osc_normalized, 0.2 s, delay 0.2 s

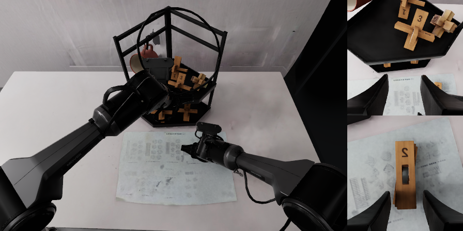R 314 -101 36, 40 -11 -91, -22 -98 3, 41. L 385 34 266, 61 -13 -78, -8 -99 10, 40. Camera 10 2 715, 57 2 -82, 2 -100 -1

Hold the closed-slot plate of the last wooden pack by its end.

[0.001, -0.008, -0.002, 0.000, 0.000, 0.000, 0.24, 0.000, 0.000, 0.000, 0.000, 0.000, 0.000, 0.20]
